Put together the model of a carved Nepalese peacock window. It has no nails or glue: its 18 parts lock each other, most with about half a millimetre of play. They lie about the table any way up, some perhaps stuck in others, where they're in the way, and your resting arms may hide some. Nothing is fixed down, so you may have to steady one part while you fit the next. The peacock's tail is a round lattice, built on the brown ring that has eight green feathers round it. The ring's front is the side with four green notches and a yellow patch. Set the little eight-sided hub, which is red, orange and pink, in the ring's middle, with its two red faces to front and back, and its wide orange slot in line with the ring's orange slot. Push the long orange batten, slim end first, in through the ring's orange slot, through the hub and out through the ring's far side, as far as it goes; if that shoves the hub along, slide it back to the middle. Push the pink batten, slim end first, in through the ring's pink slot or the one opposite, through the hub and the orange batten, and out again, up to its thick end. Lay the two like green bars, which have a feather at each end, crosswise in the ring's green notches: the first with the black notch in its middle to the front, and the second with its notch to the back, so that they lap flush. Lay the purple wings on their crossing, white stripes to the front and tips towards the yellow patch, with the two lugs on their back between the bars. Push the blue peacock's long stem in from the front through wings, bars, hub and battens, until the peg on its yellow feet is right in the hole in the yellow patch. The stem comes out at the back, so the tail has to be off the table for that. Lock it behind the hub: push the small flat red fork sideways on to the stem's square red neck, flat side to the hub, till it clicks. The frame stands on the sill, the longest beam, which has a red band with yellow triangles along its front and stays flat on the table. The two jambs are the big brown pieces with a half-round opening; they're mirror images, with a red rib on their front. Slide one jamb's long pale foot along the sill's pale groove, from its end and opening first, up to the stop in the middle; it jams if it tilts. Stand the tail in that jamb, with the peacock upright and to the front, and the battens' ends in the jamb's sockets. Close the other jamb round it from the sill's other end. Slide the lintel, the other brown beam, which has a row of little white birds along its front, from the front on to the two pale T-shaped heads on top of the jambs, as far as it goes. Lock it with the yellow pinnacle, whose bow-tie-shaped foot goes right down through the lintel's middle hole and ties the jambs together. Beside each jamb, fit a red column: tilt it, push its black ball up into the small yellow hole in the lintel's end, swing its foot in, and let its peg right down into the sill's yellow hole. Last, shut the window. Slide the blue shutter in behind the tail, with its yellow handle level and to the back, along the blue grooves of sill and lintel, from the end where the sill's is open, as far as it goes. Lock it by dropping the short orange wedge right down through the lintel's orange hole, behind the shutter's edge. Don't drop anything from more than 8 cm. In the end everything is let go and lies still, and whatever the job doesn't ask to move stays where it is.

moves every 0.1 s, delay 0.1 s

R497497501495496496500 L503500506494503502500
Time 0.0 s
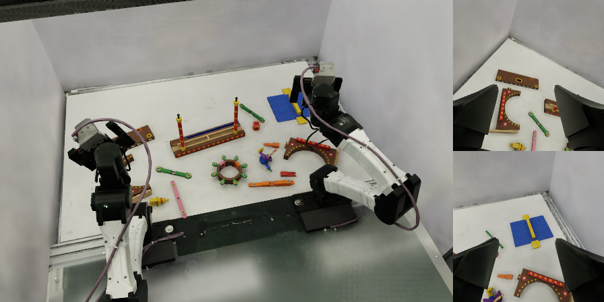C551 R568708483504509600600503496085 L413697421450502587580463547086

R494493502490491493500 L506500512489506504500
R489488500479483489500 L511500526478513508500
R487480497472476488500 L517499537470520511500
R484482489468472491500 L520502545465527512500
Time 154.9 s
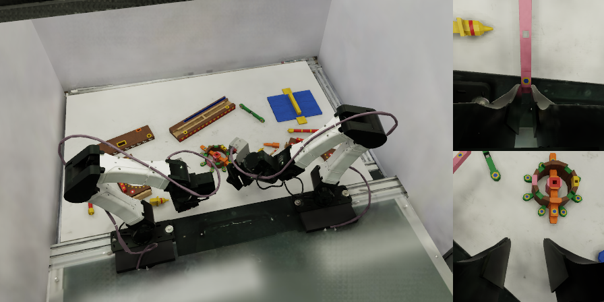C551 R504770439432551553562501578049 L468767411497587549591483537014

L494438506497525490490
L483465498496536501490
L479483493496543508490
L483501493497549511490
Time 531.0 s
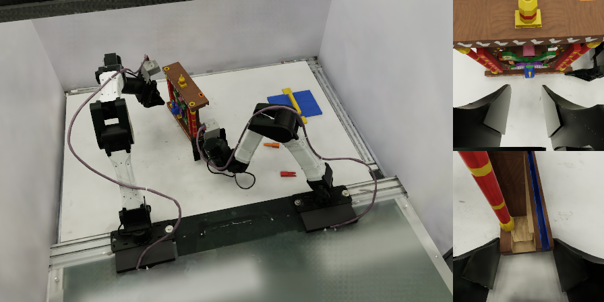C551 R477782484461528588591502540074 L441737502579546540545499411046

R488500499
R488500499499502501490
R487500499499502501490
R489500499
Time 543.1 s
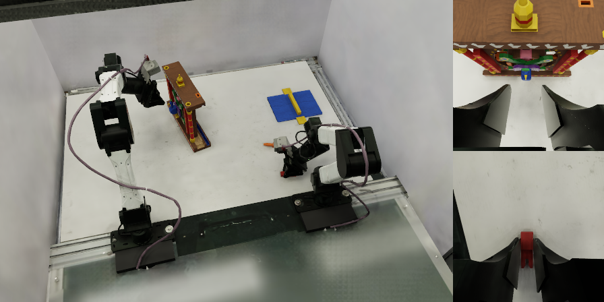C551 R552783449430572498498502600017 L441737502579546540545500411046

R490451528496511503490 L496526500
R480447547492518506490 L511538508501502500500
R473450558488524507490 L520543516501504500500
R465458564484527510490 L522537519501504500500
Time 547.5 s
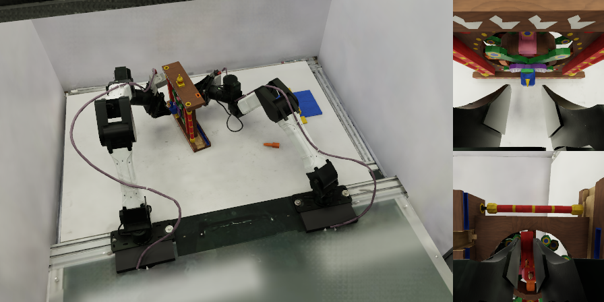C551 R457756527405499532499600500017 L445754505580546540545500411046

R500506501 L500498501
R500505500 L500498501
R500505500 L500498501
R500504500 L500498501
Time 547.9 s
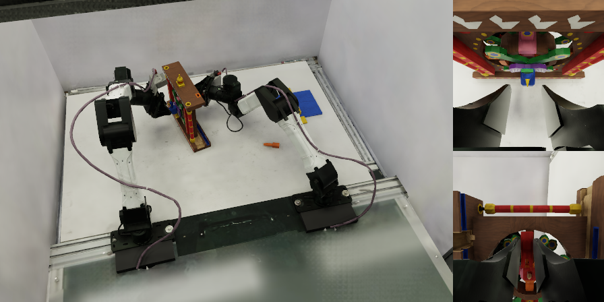C551 R457756527405500532500600499017 L445754505580546540545500411046

R500504500 L499498501
R500504500 L500498501
R500504500
R500504500 L500498501
R500503500
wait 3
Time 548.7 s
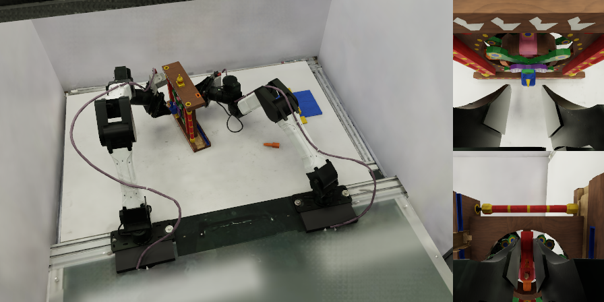C551 R457757527405500532500600499017 L445753505580545540545500411046

hold
R500499499 L503504501
R500499498 L506507502
R501500497 L508510503
R501500496 L509512503500501500500
R501499497 L506513501
R501497497501499501490 L504517500
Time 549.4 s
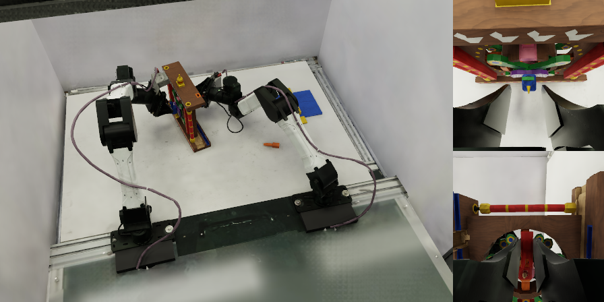C551 R457758527405501532501600498017 L447753506580545540543503410046

R501495496 L504519500
R501495495 L505522500497499500500
R501495495 L506524500496499500500
R501494496 L505524498495499500500
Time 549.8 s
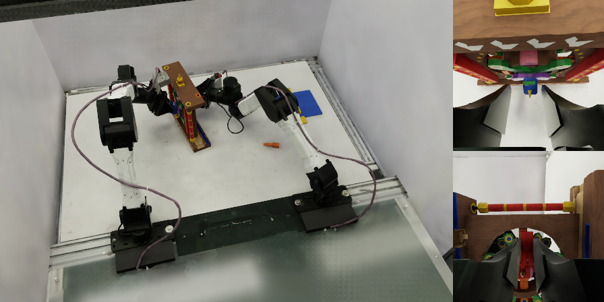C551 R458759527405502532501600498017 L448753507580544540543505410046

R500492497 L502523498495499500500
R500491497502499501490 L500523498495498500500
R500491497 L500523497495498500500
R500491497 L500523497495498500500
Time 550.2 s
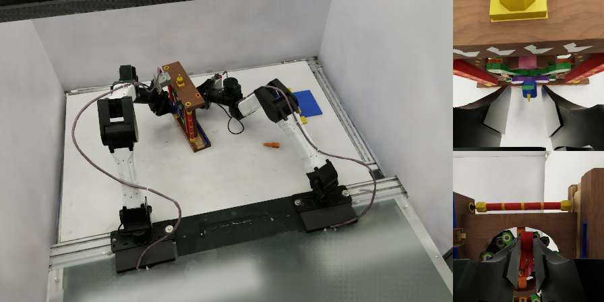C551 R458760526405502532501600498017 L449753508580544540543505410046

R500491498 L500523497494499500500
R499490499 L500520498495499500500
R499489499 L500515499496499500500
R499490500 L500509499
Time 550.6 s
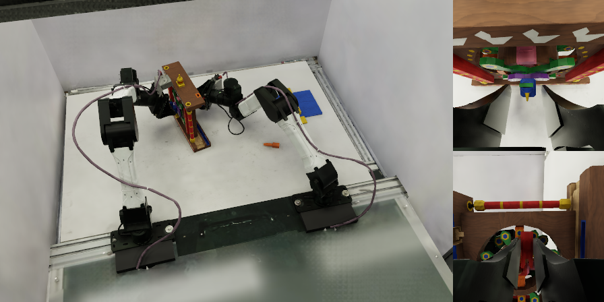C551 R458760526405502531501600498017 L449757507580545540544502410046

R499490500 L500503499
R499490500
R499491500
R499493500
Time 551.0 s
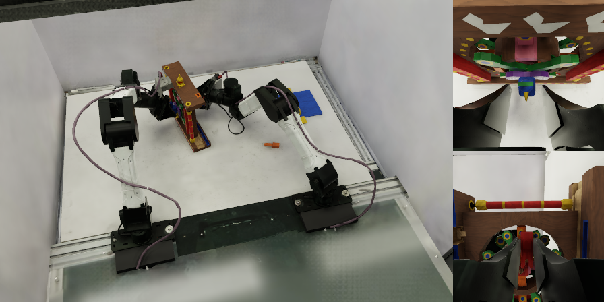C551 R458759526405501531501600499017 L449758507580546540544501410046

R500497500
hold
R500502500
R500502501
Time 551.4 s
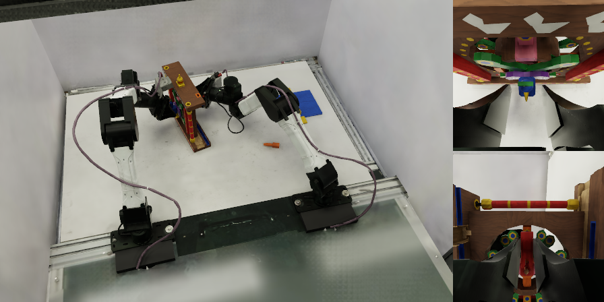C551 R458757526405500531500600500017 L449758507580546540544501410046

R500502501
R500502501
R500502501
R500502501
R500502500
R500502500
R500502501 L500500500500500500460
R500502501 L500500500500500500460
L500500500500500500466
L500500500500500500479
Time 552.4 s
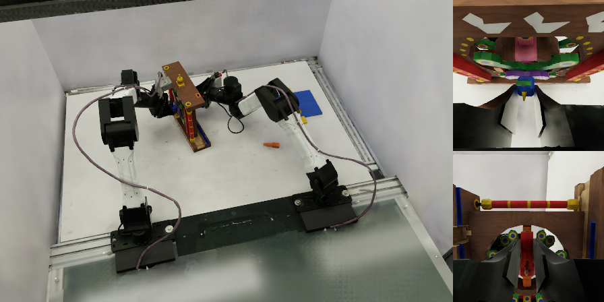C551 R458757526405500531500600500017 L449758507580546540544501410022

L500500500500500500479
R500502501 L500500500500500500479
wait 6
R499501499
R498501498 L500499500500499501490
R497501497
R496501496 L500499500500498502490
R496501496 L500499500500497503490
R496501496 L500499500500497503490
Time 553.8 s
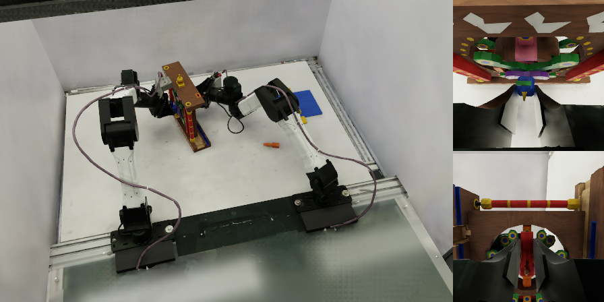C551 R457757525405500531500600500017 L449758507580546540545500410022

R498501498 L500499499499497504490
R498501499 L499499499499497504490
R499501499 L500499500499497504490
L501499500500497504490
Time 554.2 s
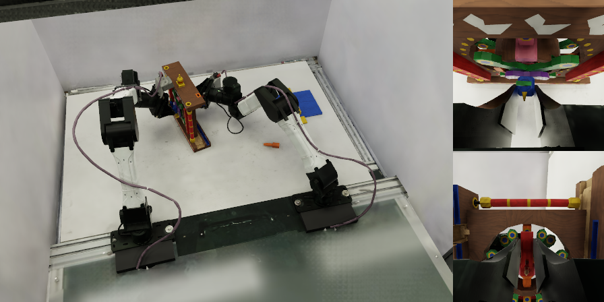C551 R457757525405500531500600500017 L449758507578547541546500411022

R498501499 L502499501500498503490
R499501499 L503499502
L502499502
R499501499 L502499502
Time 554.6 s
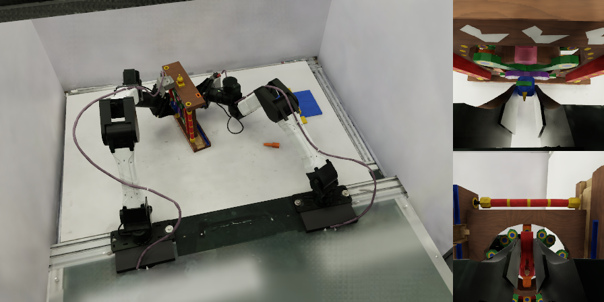C551 R457757525405500531500600500017 L449758507577549542548501412022

L502499502
L502499502
L502499502
L502499502
L502499502
L502499501
L502499501
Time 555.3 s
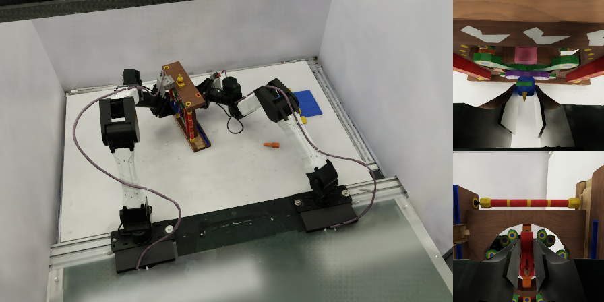C551 R457757525405500531500600500017 L449758507576549542548501412022

L501499501
L501499501
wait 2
R500501498
R502501497500499500490
R503501496
R504501495
R504501495 L501499501
R504501495
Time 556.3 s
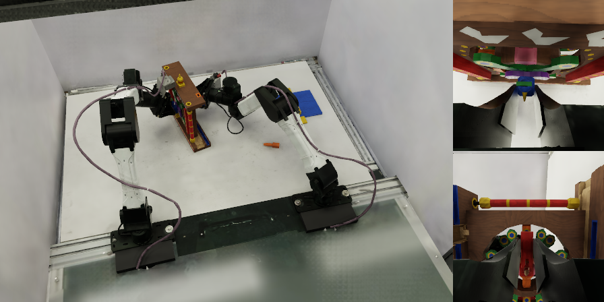C551 R457758525405501531501600499017 L450758507576549542548501412022

R503498496
R503496496
R503496496
R503497496
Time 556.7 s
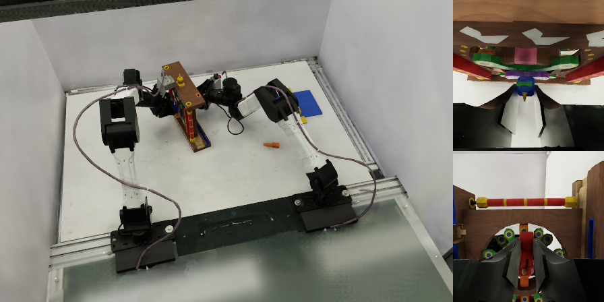C551 R457759524405502531501600499017 L450758507576549542548501412022

R502495497
R502493498
R502493498
R502493498
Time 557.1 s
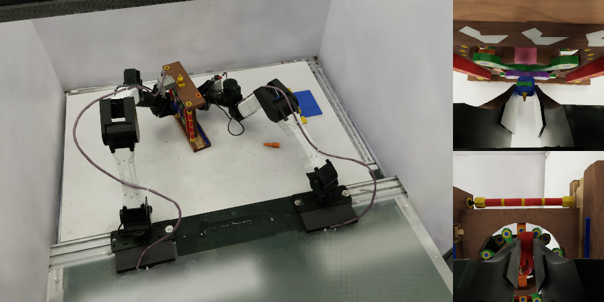C551 R458759524405502532501600498017 L450758507576549542548501412022

R501494498501498502490
R501494498502498502490
R501494498502498502490
R500495501501498502490
R499497503501497503490
R499496505501497503490
R498496507501497503490
R497494507501497503490
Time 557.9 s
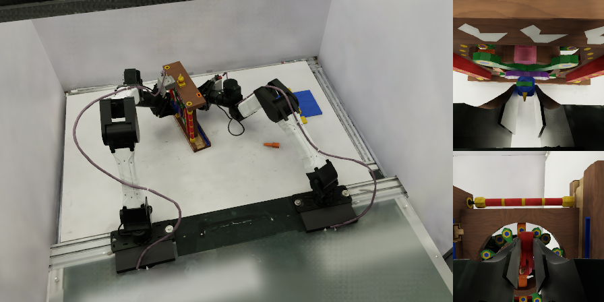C551 R458759524405502533501600498017 L450758507576549542548501412022

R496494508501497503490
R498498507
R498501508
R499502506
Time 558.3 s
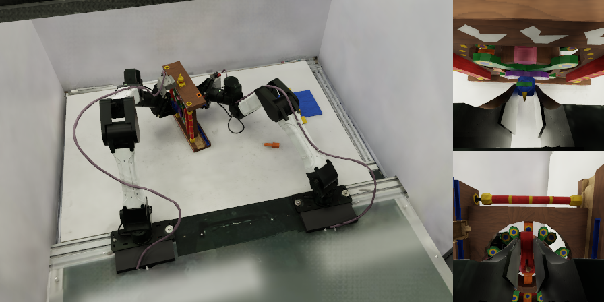C551 R458757524404499529500600501017 L450758507576550542548501412022

R499502505
R500502505
R500502505
R500502505
R500502505
R500502505
R500502505
R499502504
R500502505
R499502504
R500502505
R499502504
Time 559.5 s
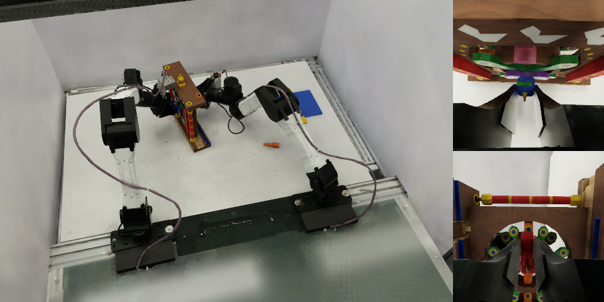C551 R458757524404499529499600500017 L450758507576550542548501412022

R499501504
R499501504
R499501504
R499501503
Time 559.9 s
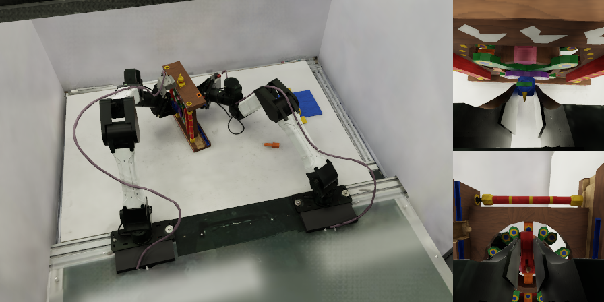C551 R458757524404498529498600499017 L450758507576550542548501412022

R500502502
R500502502
R500504501
R501504501
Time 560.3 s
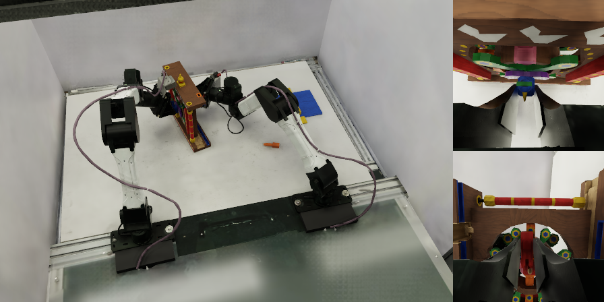C551 R458756525404497529497600500017 L450758507576550542548501412022

R501505500
R501505500
R501505500
R501505499499501498490
R501506499
R502506499499501498490
R502506498499501498490
R502507497
R502507497
R502507496
R502507496
R502507496
R502507496
R502507496
R502505496
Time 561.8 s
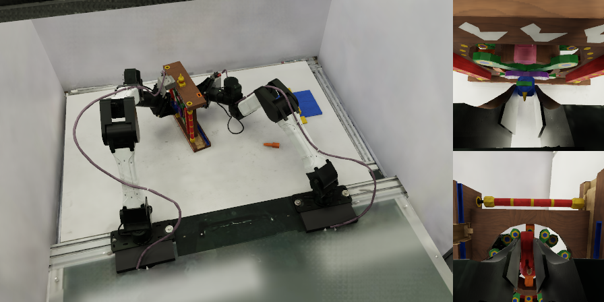C551 R458757525405498530498600500017 L450758507576549542548501412022

R501501498
R500499498
R500499498
R500499498
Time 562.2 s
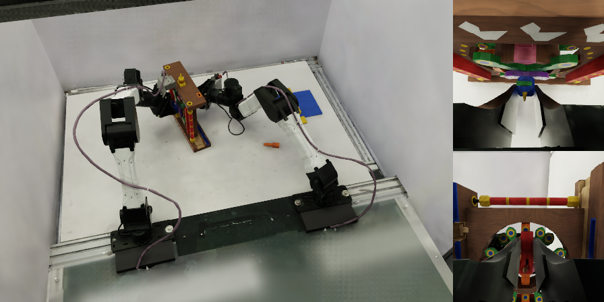C551 R458758525405499530498600499017 L450758507576549542548501412022

R500499498
R500499498
R500499498
R499499498
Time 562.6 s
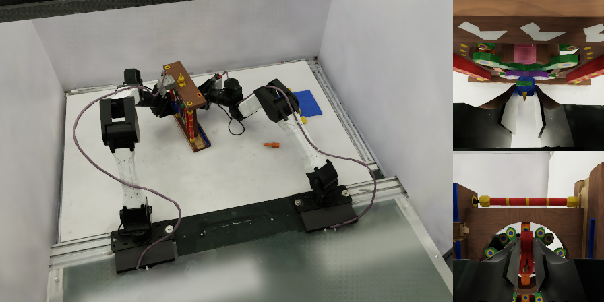C551 R458758525405499531499600499017 L450758507576549542548501412022

R499499498
hold
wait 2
R500499498
R500499498
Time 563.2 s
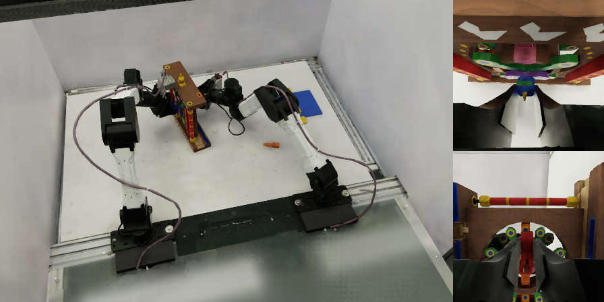C551 R458758525405499531499600499017 L450758507576549542547501412022

R500499497
R500499496
R501500495
R501500495
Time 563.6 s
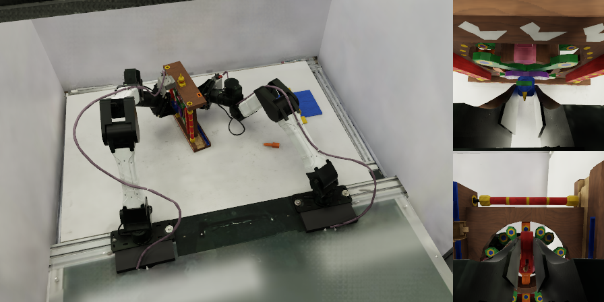C551 R459758524405500531499600499017 L450758507576549542547501412022

R501500494
R501501494
R501501492
R501501492
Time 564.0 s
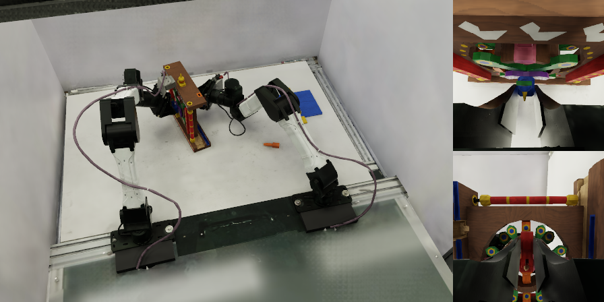C551 R459758524406500533500600498017 L450758507576549542547501412022

R501501492501497502490
R500501492501496502490
R500501492501496502490
R500501492501496502490
R500501492501496502490
R500501492501496502490
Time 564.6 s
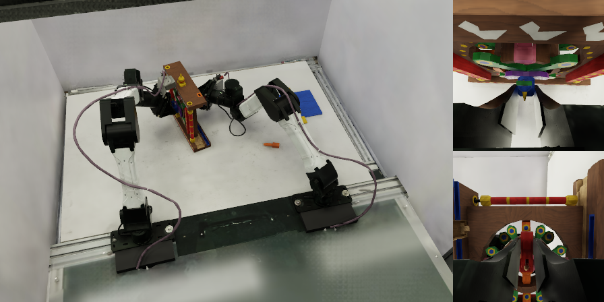C551 R459758524406500534500600498017 L450758507576549542547502412022

R500501492501496501490
R500501492501496501490
R500501493500496501490
R500501493500496501490
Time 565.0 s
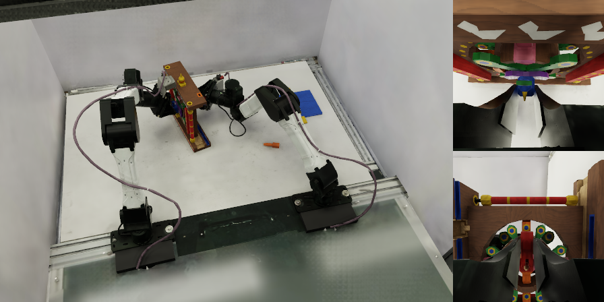C551 R459758524406500534499600499017 L450758507577549542547502412022

R499501493500496501490
R499501493500496501490
R498501494500496501490
R498502496500496501490
R497501498500496501490
R496502500500496501490
R496502499500496501490
R496501499500496501490
R496502499500496501490
R496501499500496501490
R496501499500496501490
R496502500500496501490
R496502499500496501490
R497502500
R499503503
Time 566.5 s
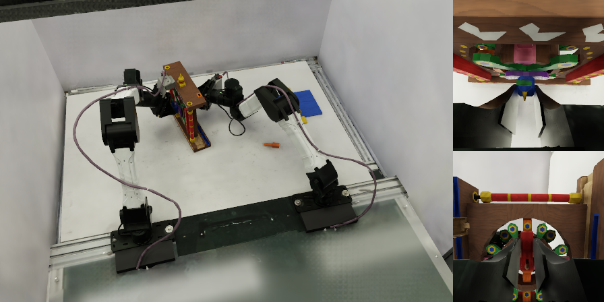C551 R459757523405499530499600500017 L450758507577549542547502412022

R499503503
R499503503
R499502503
R499502503
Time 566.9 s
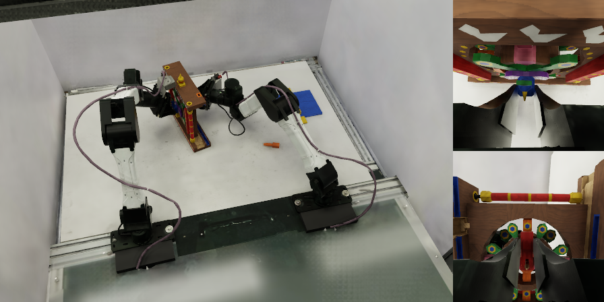C551 R458757523404498529498600500017 L450758507577549542547501412022

R500503503
R500502503
R500502501 L500500501
R501502498 L500500502
R502502496 L499500502
R503502493500503499490 L499500503
R504501491 L499500503
R505501489500503499490 L499500503
R504501490499502498490 L499500503
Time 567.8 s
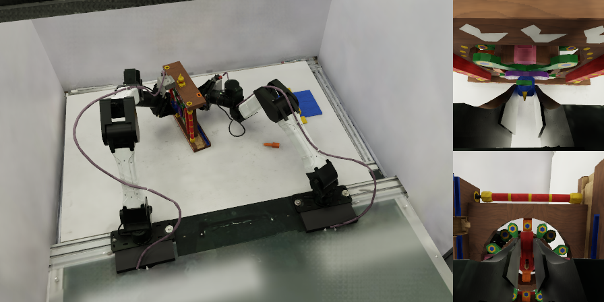C551 R459757523405497531496600500017 L450758507577549542547501412022

R504501491499501497490 L499500503
R503502491499500496490 L499500503
R503502490499499496490 L499500503
R503502490499499496490 L499500503
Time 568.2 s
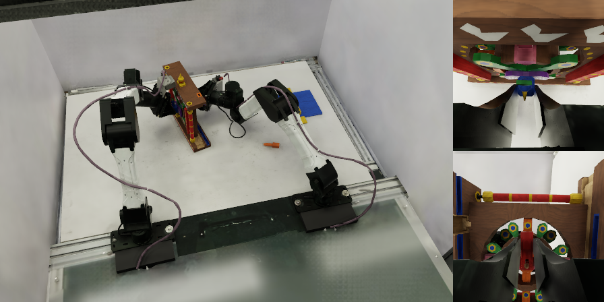C551 R459757523406496533496600500017 L450758507577549542547501412022

R503502491499499496490 L499500503
R502501492499499497490 L499500503
R501501495 L499500503
R500501497 L499500503
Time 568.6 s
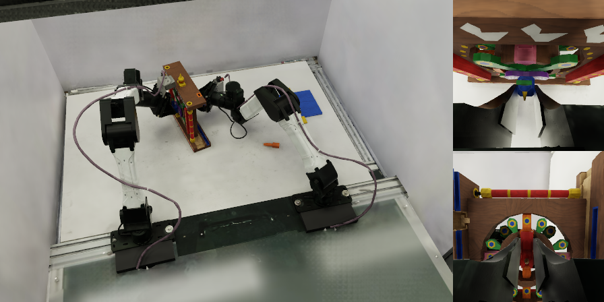C551 R460757521406499533498600499017 L450758507577549542547501412022

R500501497 L499500503
R500501497 L499500503
R500501497 L499500503
R500501497 L499500503
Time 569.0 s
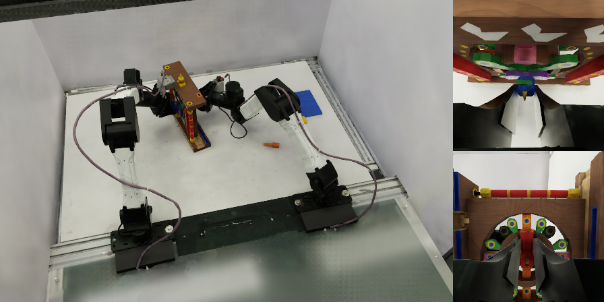C551 R460757521406499533499600499017 L450758507577549542547501412022

R500501497 L499500503
R500501497 L499500503
R500501497 L499500503
R500501497 L499500503
R500501497 L499500502
R500501499 L499500503500499501514
R500500500500500500490 L499500503500499501514
R500500500500500500518 L498500503500499501513
R502500503500501500518 L498501498
R502500503500501500517 L496500496497498501500
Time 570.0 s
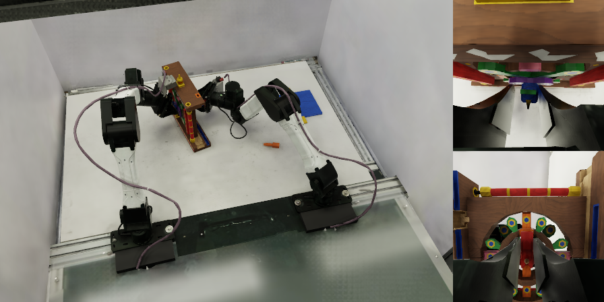C551 R459758519405500531500600498025 L451758509577548543547504412035

R502493509501503502500 L496500495497498501500
R503492512502504503500 L496500495497498501500
R503492511502504502500 L496500495497499501500
R503492511502504502500 L497500495
